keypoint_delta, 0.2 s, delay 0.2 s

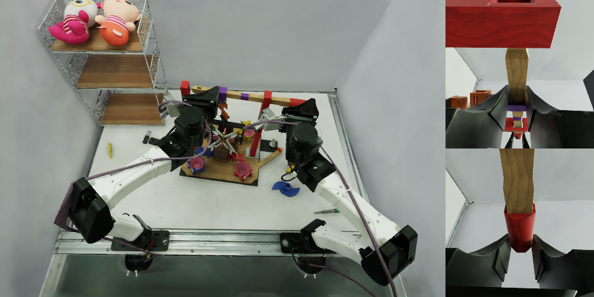R 281 581 502, 15 -1 99, 1 -100 -1, 30. L -11 578 548, 11 1 99, -1 -100 1, 25. Camera 953, 2 86 51, 100 -3 0

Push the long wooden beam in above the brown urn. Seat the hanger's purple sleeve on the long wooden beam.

R498497500499470501498530501 L501500497506504500505495500
